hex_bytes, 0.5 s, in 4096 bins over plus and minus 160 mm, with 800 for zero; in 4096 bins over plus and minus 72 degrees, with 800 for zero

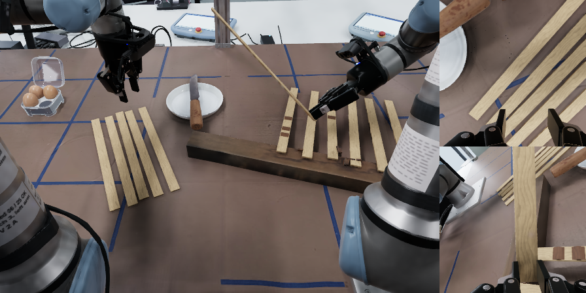R 220 474 571, -82 47 -33, -1 56 83, 23. L -248 451 642, 0 100 1, -43 0 -91, 46. Camera 601, -2 71 70, 100 3 0

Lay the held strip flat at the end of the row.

9407F89D75625A383AFFF88A79E7FF800800800782
